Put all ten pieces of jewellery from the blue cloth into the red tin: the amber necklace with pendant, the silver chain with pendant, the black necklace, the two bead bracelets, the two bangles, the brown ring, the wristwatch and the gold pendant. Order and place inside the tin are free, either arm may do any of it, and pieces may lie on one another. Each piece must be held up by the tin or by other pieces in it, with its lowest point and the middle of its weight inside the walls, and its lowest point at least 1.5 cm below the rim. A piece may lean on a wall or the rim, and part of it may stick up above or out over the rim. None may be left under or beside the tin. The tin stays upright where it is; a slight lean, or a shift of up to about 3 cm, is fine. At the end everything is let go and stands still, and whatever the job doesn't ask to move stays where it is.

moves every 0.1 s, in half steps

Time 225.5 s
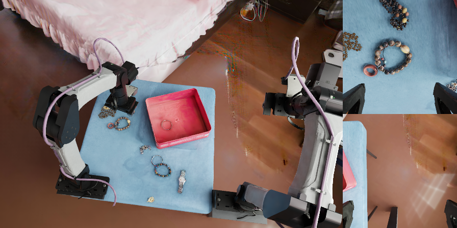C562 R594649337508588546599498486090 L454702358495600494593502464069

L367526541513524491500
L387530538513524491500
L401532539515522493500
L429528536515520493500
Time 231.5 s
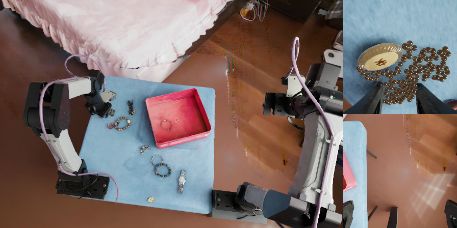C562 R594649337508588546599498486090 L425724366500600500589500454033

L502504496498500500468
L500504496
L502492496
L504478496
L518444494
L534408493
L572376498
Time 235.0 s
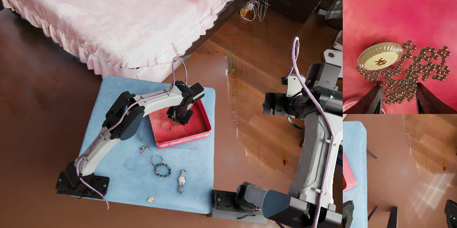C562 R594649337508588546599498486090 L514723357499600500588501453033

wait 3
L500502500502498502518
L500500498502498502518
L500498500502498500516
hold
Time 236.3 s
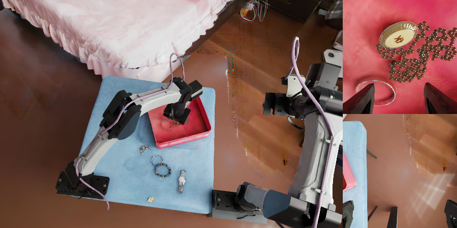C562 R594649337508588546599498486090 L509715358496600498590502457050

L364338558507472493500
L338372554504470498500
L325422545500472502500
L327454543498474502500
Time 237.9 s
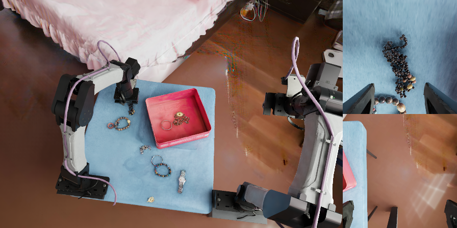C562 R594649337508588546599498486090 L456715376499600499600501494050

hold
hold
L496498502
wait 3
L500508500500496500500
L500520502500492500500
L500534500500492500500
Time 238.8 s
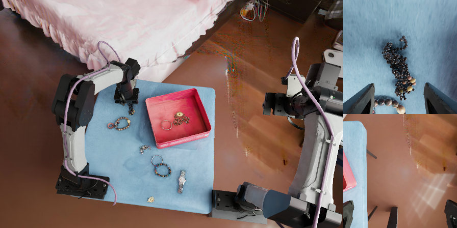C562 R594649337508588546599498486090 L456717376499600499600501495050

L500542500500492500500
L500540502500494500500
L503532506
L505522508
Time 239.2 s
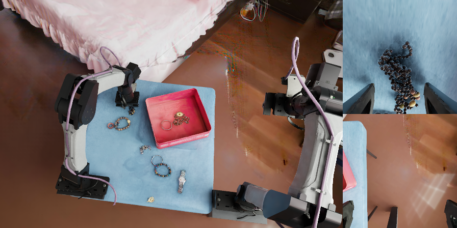C562 R594649337508588546599498486090 L456723376499600498600501496050

L503516506
L502510504
L500506502
L500504500
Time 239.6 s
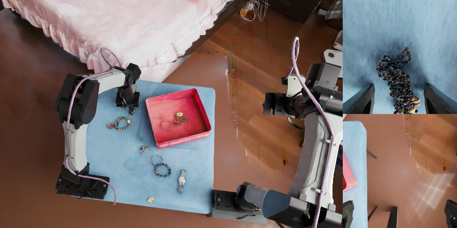C562 R594649337508588546599498486090 L456724376499600499600501497050

L500504500
L500504500
L500504500
L500504500
L500504500
L500504500
L500504500
L500504498
L500504500
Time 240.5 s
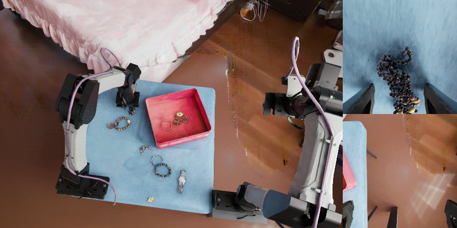C562 R594649337508588546599498486090 L456724376499600499600501498050

L500504500
L500504500500500500460
L500504500500500500460
L500504498500500500470
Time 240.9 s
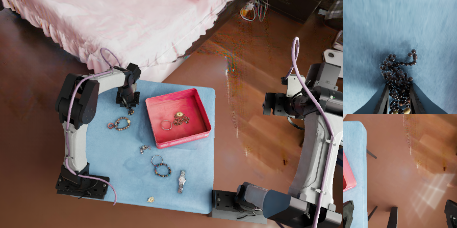C562 R594649337508588546599498486090 L457724376500600499600500498021

L498504498500500502481
L498504496500500502481
L498504496500500502481
L498490496
L498476496
L501436494
L507396493
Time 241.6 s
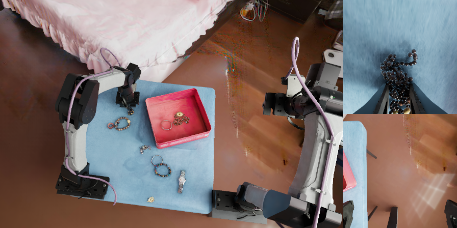C562 R594649337508588546599498486090 L456724376499600499600501499021

L533352483
L560320475
L596334448
L612368424
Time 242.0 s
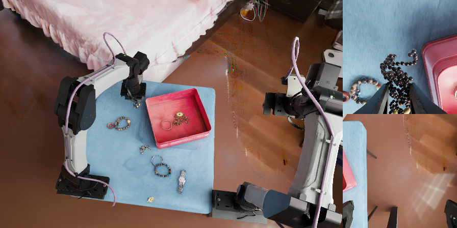C562 R594649337508588546599498486090 L469703374501600501600499496020

L620422405494498503490
L624456403494494503490
L621498413496492502490
L618534422496490502490
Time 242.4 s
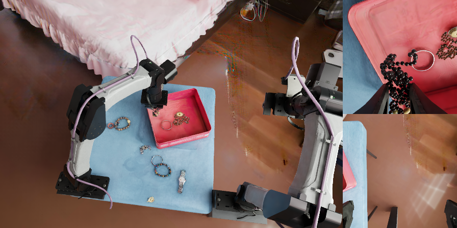C562 R594649337508588546599498486090 L491698359500600500600500493020

L591566442496490504490
L575578463500490500490
L551570488504490496490
L532566499506492496490
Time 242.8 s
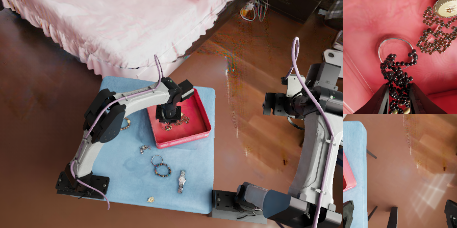C562 R594649337508588546599498486090 L502710350498600497600502495020

L520552504506494496490
L517542507506496496490
L513528507
L510520505
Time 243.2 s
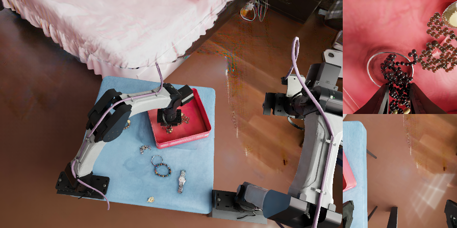C562 R594649337508588546599498486090 L503719351499600498600501499020

L508512501
L504508500
L504506500
L502506500
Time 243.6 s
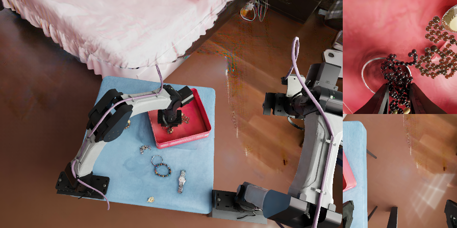C562 R594649337508588546599498486090 L504721351500600499600500499020

L502504498
hold
hold
hold
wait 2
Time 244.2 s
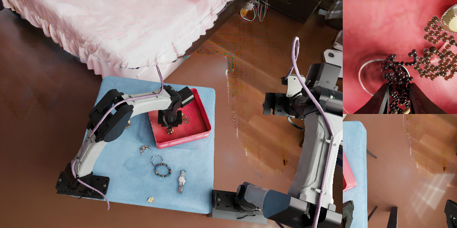C562 R594649337508588546599498486090 L504722351501600499600499499020

hold
hold
L496498500
L496498502
L496498502
L496498502
L496498502
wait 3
L498498502500502502521
L498498502500502500521
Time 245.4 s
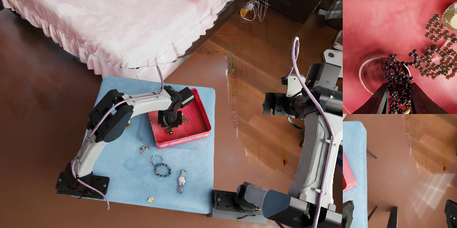C562 R594649337508588546599498486090 L504722351500600499600500499031

L500496502500500500518
L502494504
L502482504
L502470504
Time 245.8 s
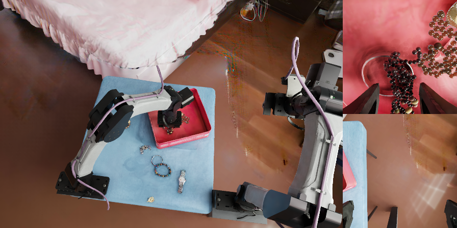C562 R594649337508588546599498486090 L503722350499600499600501499040

L503432506
L503398508
L481366510504496496500
L456344508504494496500
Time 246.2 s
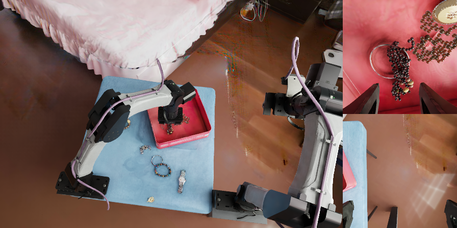C562 R594649337508588546599498486090 L503712350497600498600503499040

L410358508504492496500
L377384516504490496500
L347434517502490498500
L337474514500490500500
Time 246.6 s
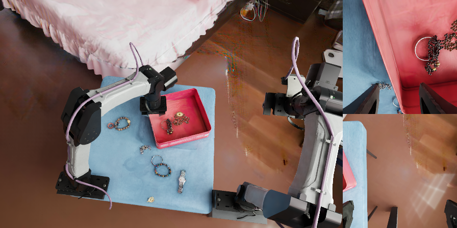C562 R594649337508588546599498486090 L483697353498600497600502507040

L351514513502494498500
L369534521507496493500
L408550526511500491500
L434558532515502491500
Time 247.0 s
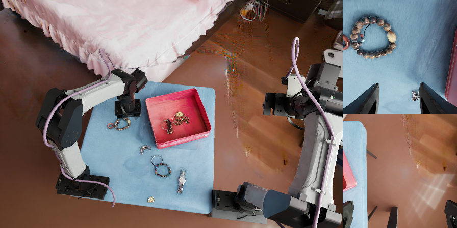C562 R594649337508588546599498486090 L459706352495600492599506514040

L469554533517504489500
L487548531517504489500
L503530534517504489500
L507520532515504491500
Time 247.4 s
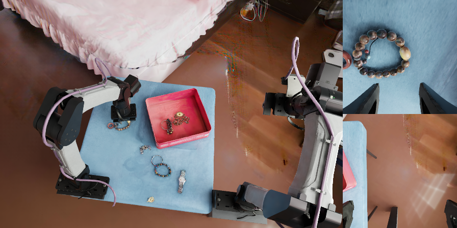C562 R594649337508588546599498486090 L455714353497600495599504513040

L508510525511502493500
L506506518507502493500
L501504514506502496500
L501502510506500496500
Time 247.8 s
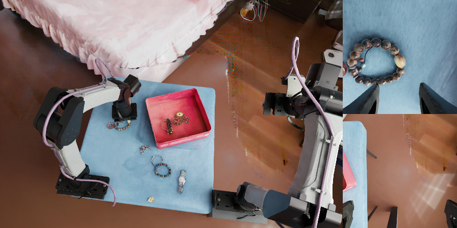C562 R594649337508588546599498486090 L456715354498600498599502512040

L501502508
L501500508
L501498510
L501498510
L501498510
L501498510
L501498508
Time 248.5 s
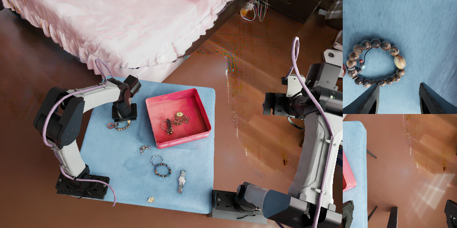C562 R594649337508588546599498486090 L456716355499600498599502512040

L501498508
L501496508
L501496506
L501496506
L501496506
L501496506
L501496506
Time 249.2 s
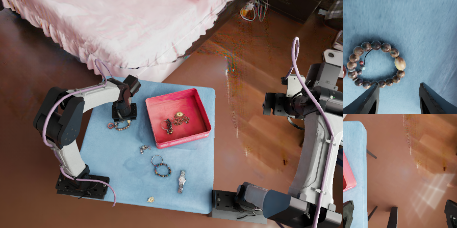C562 R594649337508588546599498486090 L456716355499600499599501512040

L500496504
L502496504
L502496502
L504496502
L502496502
L502496500
L502496500
L504508500500504498500
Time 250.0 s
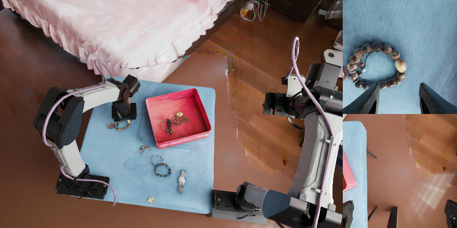C562 R594649337508588546599498486090 L456716355499600499599501512040

L506518501500506498500
L506530501500506498500
L506540499
L504542498
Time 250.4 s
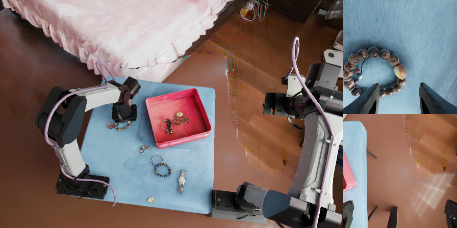C562 R594649337508588546599498486090 L456720355499600499599501510040

L506536499
L508526503
L508520505
L506514503
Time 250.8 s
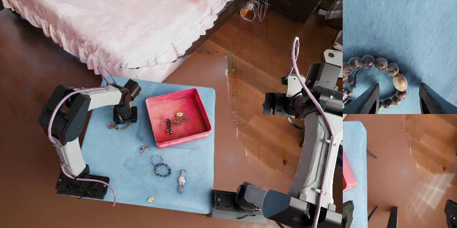C562 R594649337508588546599498486090 L456723356499600500599501510040

L506510499
L504508498
L504506496
L504506496
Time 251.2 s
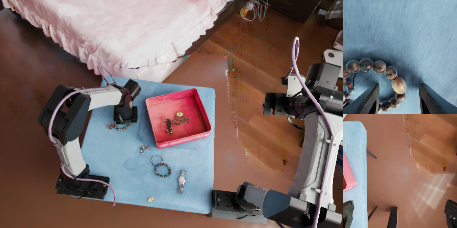C562 R594649337508588546599498486090 L456724356500600500599500510040

L504506496
L504506496
L504506496
L504506496
L504506496
L504504496
L502504498
L502504498500502500495
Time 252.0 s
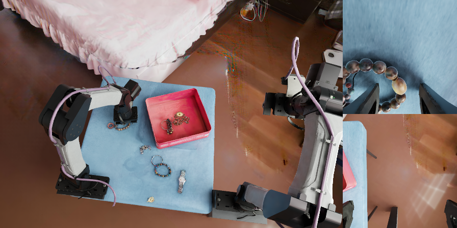C562 R594649337508588546599498486090 L456724356500600500599500510040

L502504498500502500495
L502504496498502500494
L500504496498500500494
L502504496498500500494
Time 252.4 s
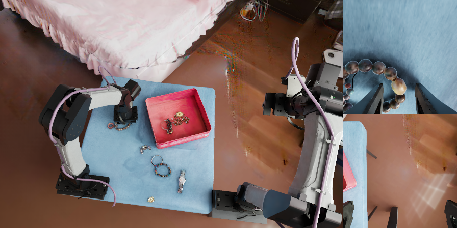C562 R594649337508588546599498486090 L456724356500600500600500510031

L502504496498500500494
L502504496498500500494
L500504498498500500494
L500504498498500500494
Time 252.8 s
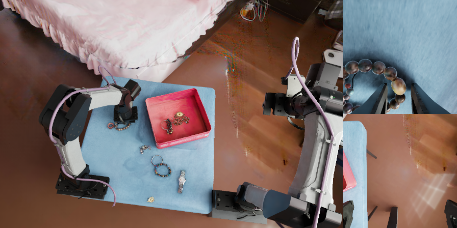C562 R594649337508588546599498486090 L456724356500600500600500510022

L500504496498500500494
L502504496498500500494
L502504496498500500494
L500504496500500500494
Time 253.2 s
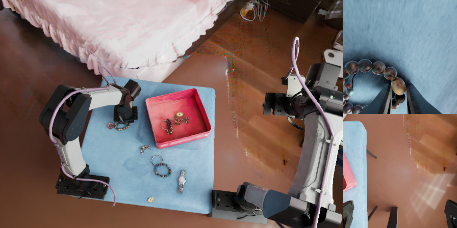C562 R594649337508588546599498486090 L456724356500600500600500510014

L500504498500500500495
L500504496498500500495
L500504496498500500495
L500504496498500500495
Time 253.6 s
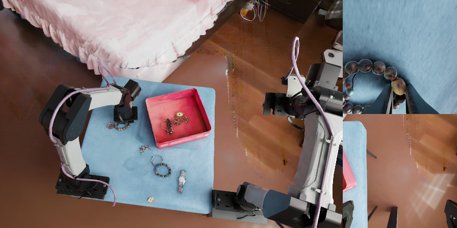C562 R594649337508588546599498486090 L456724356500600500600500510012

L500490496498500500507
L500476496
L508436495
L516396497500498500500
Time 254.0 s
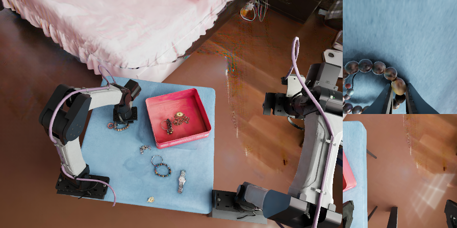C562 R594649337508588546599498486090 L456722355498600497600502510012

L550356502504494498500
L578336497506492496500
L611358485502488498500
L626390469496482500500
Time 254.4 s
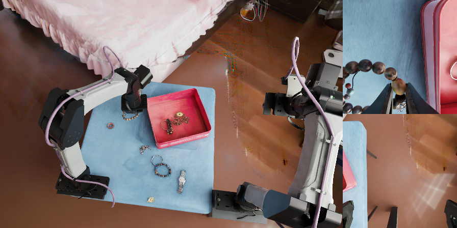C562 R594649337508588546599498486090 L472700358503600504600497509012

L635436462492478503500
L641474462490474505500
L640504466491472507500
L642514474492470505500
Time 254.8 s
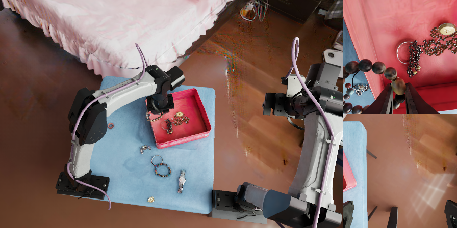C562 R594649337508588546599498486090 L498696354502600502599497514012

L635534479496472502500
L627550481498474502500
L597564482498476502500
L577568487498478502500
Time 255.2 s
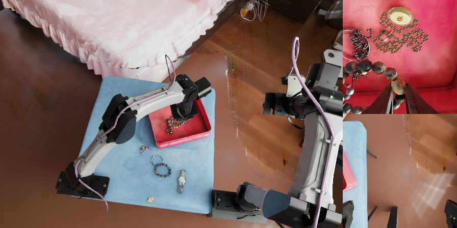C562 R594649337508588546599498486090 L520707351502600501597498522012

L545560492498482502500
L536550499502486498500
L524534502502490498500
L520526504504492496500
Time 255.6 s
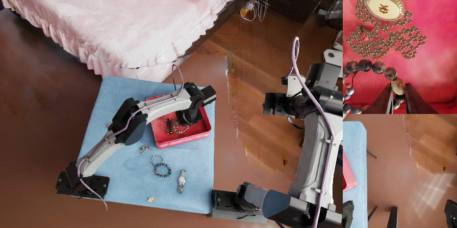C562 R594649337508588546599498486090 L524716351501600500596499527012

L514524503502494498500
L512520501502496498500
L508516497
L506516496
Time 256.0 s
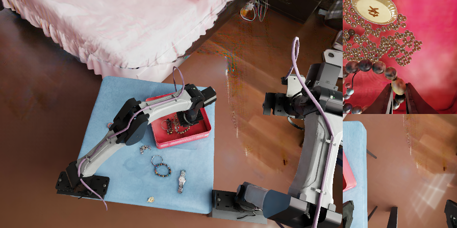C562 R594649337508588546599498486090 L525718352502600501596498528012

L504516496
L501516494
L501514494
L501510494
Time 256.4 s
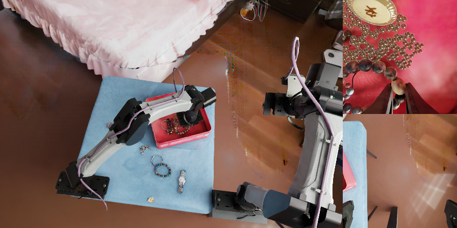C562 R594649337508588546599498486090 L525720352502600501596498528012

L501506494
L501504494
L501504494
L501502494
L501502494
L501502494
L501502494
L501502494
L501502494
L501502494
L501502494
L501502494
L501502494
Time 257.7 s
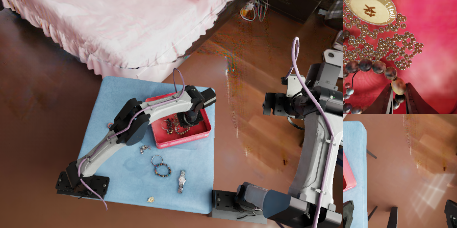C562 R594649337508588546599498486090 L526720351502600501596498529012

L502502496
L500502496
L500502496
hold
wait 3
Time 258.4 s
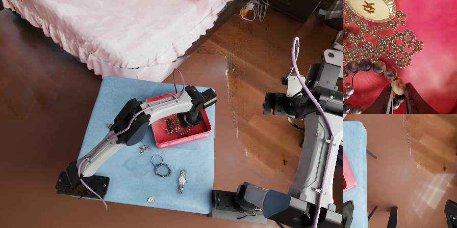C562 R594649337508588546599498486090 L526720351502600501596498529012

hold
hold
hold
hold
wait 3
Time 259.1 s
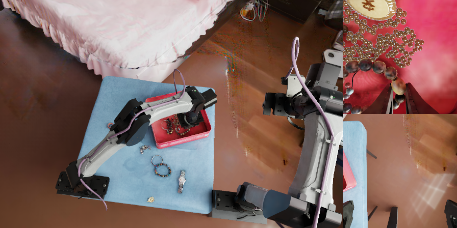C562 R594649337508588546599498486090 L526721351502600501596498529012

L498500502500500500540
L498498502500500500540
L498498502500500500526
L498496500
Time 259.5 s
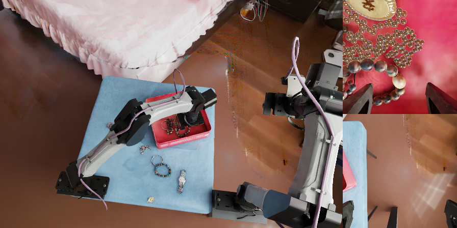C562 R594649337508588546599498486090 L526721351502600501596498529053

L498482502
L496470500
L484434501
L474400504
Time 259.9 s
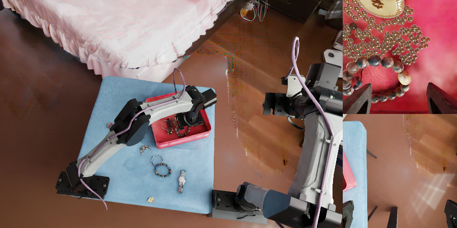C562 R594649337508588546599498486090 L524720350499600499596501529055

L434376508
L404350508505502494500
L365356514505504492500
L351382521507506489500
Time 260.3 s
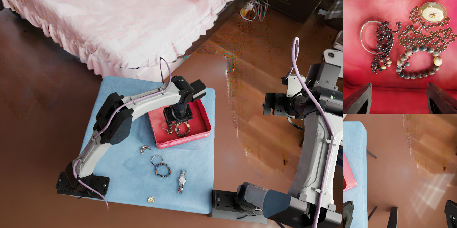C562 R594649337508588546599498486090 L508704349497600498595503530055

L345428517505508492500
L351458515505512492500
L355474516507514491500
L357476518509514489500
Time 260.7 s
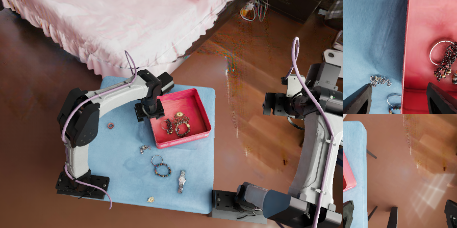C562 R594649337508588546599498486090 L479700349495600495595507530055

L357484520511516487500
L357492522511516487500
L363510520511518489500
L369522519511518491500
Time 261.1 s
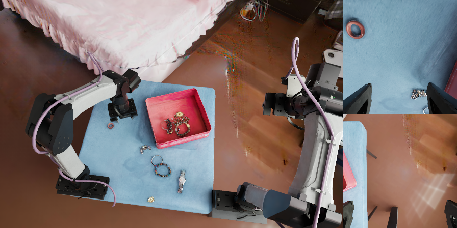C562 R594649337508588546599498486090 L453703349496600493595505530055

L389534519513518491500
L408540522515518491500
L438542527517518492500
L460540529517516492500
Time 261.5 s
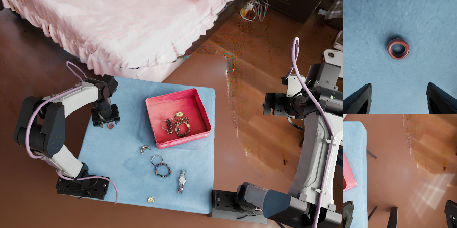C562 R594649337508588546599498486090 L437711348497600491596505528055

L483528532518514494500
L492520529516510495500
L500510524514508497500
L500504520512506497500
